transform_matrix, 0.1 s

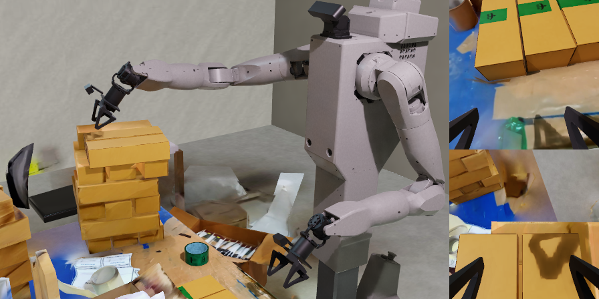R 827 -404 494, 61 -10 -78, -15 -99 0, 89. L 473 270 126, 77 7 -63, -2 -99 -13, 89. Base. Head -8 46. Camera 1269 1440 1060, -43 -83 -34, -89 46 0
right matrix: 0.775 -0.153 0.613 0.827 -0.117 -0.988 -0.098 -0.404 0.621 0.004 -0.784 0.494; gripper: 0.089
left matrix: 0.633 -0.023 0.774 0.473 -0.117 -0.991 0.066 0.270 0.765 -0.132 -0.630 0.126; gripper: 0.089
base: 0.000 0.000 0.000
head: -0.139 0.801

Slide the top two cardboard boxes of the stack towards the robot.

right matrix: 0.783 -0.154 0.603 0.851 -0.120 -0.988 -0.097 -0.406 0.610 0.003 -0.792 0.470
